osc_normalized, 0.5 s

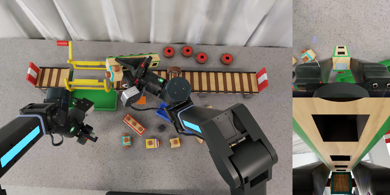R 446 85 295, 47 87 15, -21 27 -94, 31. L 281 224 110, 1 -15 -99, 47 87 -13, 31. Camera 150 3 845, 33 1 -94, -1 -100 -1

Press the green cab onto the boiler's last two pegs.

[0.000, 0.000, 0.000, 0.000, 0.000, 0.000, 0.99, 0.243, -0.093, 0.201, -0.296, -0.009, 0.189, 1.00]
